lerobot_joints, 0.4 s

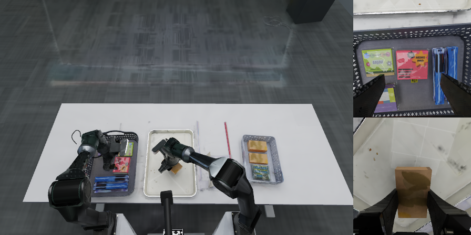R joints 53 114 -83 -4 61 7, 255 8 73, 5 0 -100, 70 -71 3, 46. L joints 5 91 -55 -14 61 102, 271 275 115, -1 -15 -99, -100 4 1, 89. Camera -84 -18 1031, 54 0 -84, -1 -100 -1
{"right_j1.pos": 52.8, "right_j2.pos": 114.4, "right_j3.pos": -83.2, "right_j4.pos": -3.5, "right_j5.pos": 61.0, "right_j6.pos": 6.7, "right_grip.pos": 47, "left_j1.pos": 5.1, "left_j2.pos": 90.8, "left_j3.pos": -55.3, "left_j4.pos": -13.9, "left_j5.pos": 60.7, "left_j6.pos": 102.2, "left_grip.pos": 92}

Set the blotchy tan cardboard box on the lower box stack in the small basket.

{"right_j1.pos": 49.5, "right_j2.pos": 109.6, "right_j3.pos": -77.8, "right_j4.pos": -3.2, "right_j5.pos": 60.0, "right_j6.pos": 0.6, "right_grip.pos": 41, "left_j1.pos": 5.1, "left_j2.pos": 90.8, "left_j3.pos": -55.3, "left_j4.pos": -13.9, "left_j5.pos": 60.7, "left_j6.pos": 102.2, "left_grip.pos": 92}
